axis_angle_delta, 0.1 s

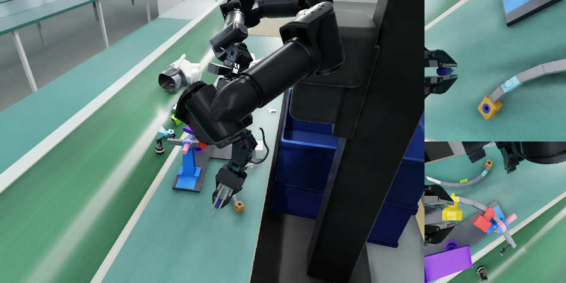R 276 35 224, 20 40 -89, 89 -46 0, 29. L 214 310 68, 31 34 -89, -95 18 -26, 13. Camera 52 989 788, 21 -79 -57, -97 -26 0

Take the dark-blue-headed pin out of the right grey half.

right position: 0.0 0.0 0.0; rotation: -0.20 0.97 -0.12 0.1; gripper: 2.9
left position: 2.2 1.6 -0.9; rotation: 0.74 0.00 -0.67 15.7; gripper: 0.0
